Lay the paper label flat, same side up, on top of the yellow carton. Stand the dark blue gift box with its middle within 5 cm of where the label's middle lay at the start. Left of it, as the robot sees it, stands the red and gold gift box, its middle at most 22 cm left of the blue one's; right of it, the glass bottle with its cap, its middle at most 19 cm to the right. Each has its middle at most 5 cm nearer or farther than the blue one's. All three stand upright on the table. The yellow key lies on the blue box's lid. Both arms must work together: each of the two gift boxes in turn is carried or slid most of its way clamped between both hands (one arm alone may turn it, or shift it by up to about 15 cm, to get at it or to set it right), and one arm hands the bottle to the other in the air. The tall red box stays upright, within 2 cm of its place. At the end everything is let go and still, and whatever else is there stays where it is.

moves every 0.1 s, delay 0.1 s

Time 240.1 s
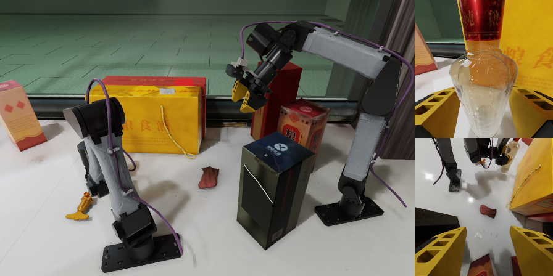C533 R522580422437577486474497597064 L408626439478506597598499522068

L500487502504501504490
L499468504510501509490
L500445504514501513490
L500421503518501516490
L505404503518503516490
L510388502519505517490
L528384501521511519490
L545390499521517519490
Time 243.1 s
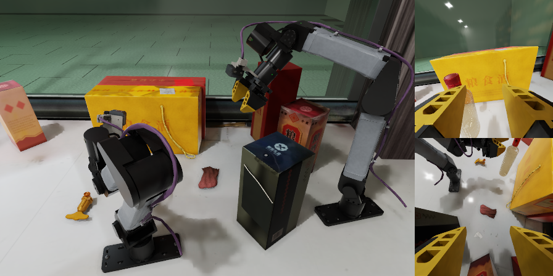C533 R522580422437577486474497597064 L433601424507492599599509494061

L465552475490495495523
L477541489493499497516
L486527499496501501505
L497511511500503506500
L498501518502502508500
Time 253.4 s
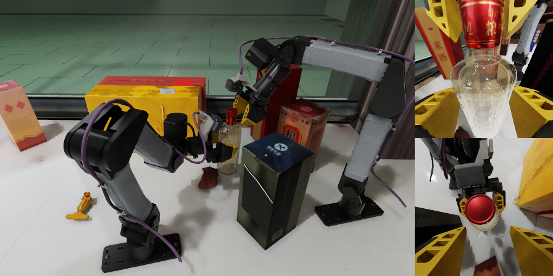C533 R523592419440578483476503597064 L519608418593508535535500406068

R478513495502501506500 L502448499524502491490
R479510497503501505500 L502448499524502491490
R483501500503501505500 L502448499524502491490
R485499500503500505500 L502447499524502491490
R485499500502499505500 L502447499524502491490
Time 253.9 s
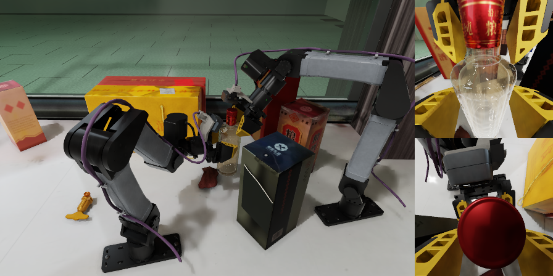C533 R520598417439577484478503597065 L519609418593509535535500406068

R485499500502499504500 L502447499524502491490
R486499500503499504460 L502447499524502491490
R486499500502499504460 L502447499524502491490
R485499500502499504460 L502447499524502491490
R486499499502498504460 L502445499524502490490
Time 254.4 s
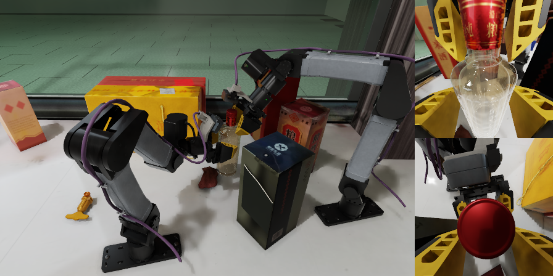C533 R520597417438577485480503598058 L519609418593509535535501406067

R487502499502498503472 L504437498528503488490
R487502499502498503472 L504437498528503488490
R487502499502498503472 L503438498528503488490
R487502499502498503490 L503438498528503488490
R487502499502498503490 L504437498528503488490
R487502499502498503490 L504438498528503488490
R487502499502498503490 L503438498528503488490
R487502499502498503490 L503438498528503488490
R487502499502498503490 L504437498528503488490
R487502499502498503490 L504438498528503488490
R487502499502498503490 L503437498528503488490
R487498498502499502518 L503438498528503488490
R487494497501500501518 L504438498528503488490
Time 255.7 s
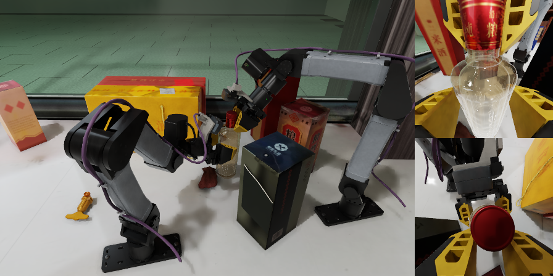C533 R519597417437576485479502598030 L519611418593512536536498407068

R487494497501499501516 L504438498528503488490
R489495499 L503442497526503489490
R491499500 L503445497524503490490
R492501499 L502448497523503491490
R492501499500499499460 L502448497522503491490
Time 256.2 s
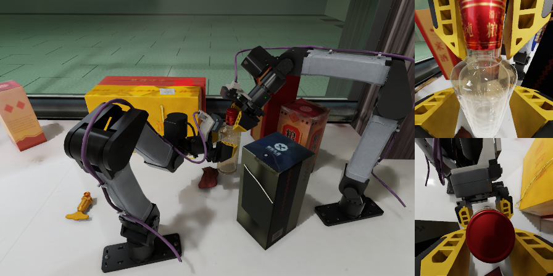C533 R518595417436575486479501598046 L519608418593508536536502407068

R492501499500499499460 L502448497522503491490
R493504499499499499471 L503446497524503490490
R493504498499499499471 L503446497525503490490
R493504498499499499471 L502446497525503490490
R493504498 L502446497525503490490
R493504498 L503446497525503490490
R493504498 L503446497525503490490
R493504499 L502446497525503490490
R493504499 L502445497525503490490
R493504499 L503446497525503490490
R493504499 L503446497525503490490
R493504499 L502446497525503490490
R488477500503498509490 L500479497510501496490
R483451501507497520490 L498512498496499502490
R483452501507497519490 L498511498496499502526
R483453501506497519490 L498510498497500502526
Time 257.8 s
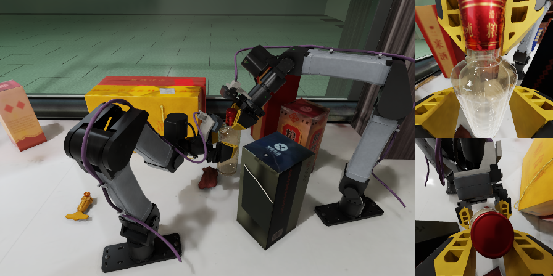C533 R518594417436575486479500598031 L519609418593509536536500407072

R483453501506496519490 L498510497497500502518
R483453500506496519490 L497513497496500502500
R483453500506496519490 L497514496495500502500
R483453500506496519490 L497514496495500502500
R483453500506496519490 L486512491495500502500
R483453500506496519490 L474511486495500502500
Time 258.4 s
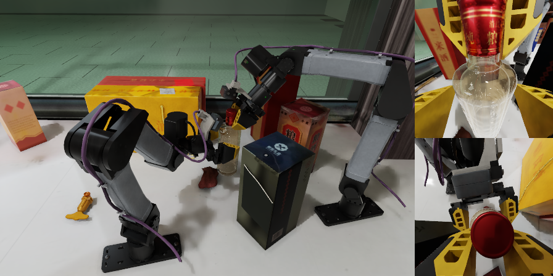C533 R518594417436575487480500598031 L519608419593509536536501407093

R483453500506496519490 L463512481495500502500
R484457500506496518490 L458520475492501502500
R496463500504500515490 L463530473488503503500
R509470501502504510490 L470533473486504503500
R524474502501509506490 L483533477485505502500
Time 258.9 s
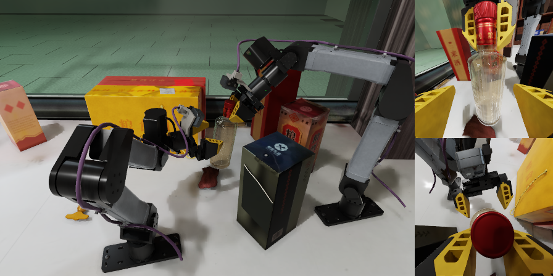C533 R516586417429569487479496598031 L505601416591504541540509409093

R535478503499512504490 L493535481484505501500
R546483504499517502490 L499535485484505501500
R553491505499520500490 L499534489485503501500
R555498502499521498490 L498533491486501501500
R556502501499523497490 L498532492487501501500
